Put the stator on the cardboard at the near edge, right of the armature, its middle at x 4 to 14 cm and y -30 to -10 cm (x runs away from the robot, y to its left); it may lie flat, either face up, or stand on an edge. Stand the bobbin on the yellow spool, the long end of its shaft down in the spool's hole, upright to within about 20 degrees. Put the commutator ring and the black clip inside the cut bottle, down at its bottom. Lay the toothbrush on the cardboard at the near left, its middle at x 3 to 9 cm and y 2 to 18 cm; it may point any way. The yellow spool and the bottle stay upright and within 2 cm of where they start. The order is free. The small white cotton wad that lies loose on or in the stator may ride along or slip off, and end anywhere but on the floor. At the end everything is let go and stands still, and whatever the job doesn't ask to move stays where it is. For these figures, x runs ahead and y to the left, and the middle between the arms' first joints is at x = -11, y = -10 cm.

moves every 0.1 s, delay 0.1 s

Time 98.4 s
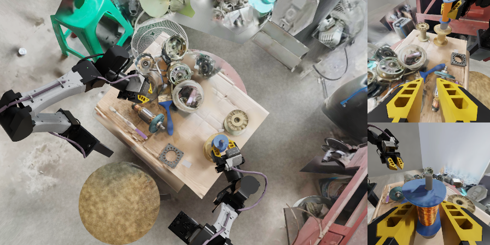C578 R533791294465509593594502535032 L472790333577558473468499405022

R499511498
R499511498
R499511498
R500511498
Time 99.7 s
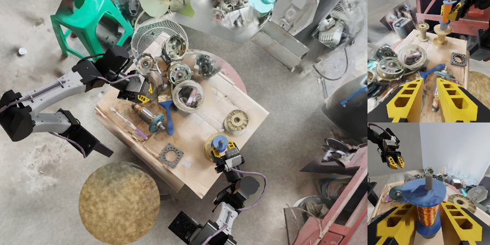C578 R532791294464508593593500536032 L472790333577558473468499405022

R500510499497501501490
R500509499497501502490
R500509499497501502490
R500509499497501502490
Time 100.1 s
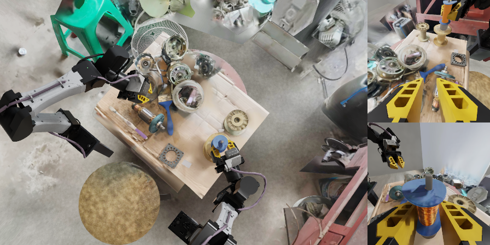C578 R532791294464508593593499536032 L472790333577558473468499405022

R500509499497501502490
R500510499497501502490
R500510499497501502490
R500509499497501502490
R500500500500500500490
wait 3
R500500500500500500534 L492500510502500505500
R500501500500500500534 L484499519504500509500
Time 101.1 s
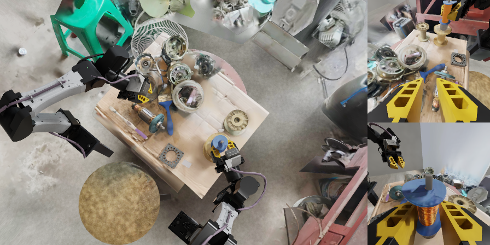C578 R532791294464508593593499537034 L472790332576559473468498405022

R500501500500500500527 L479496532508501512500
L477493540512502512500
L481495537513503510500
R503500492 L480497537514504510500
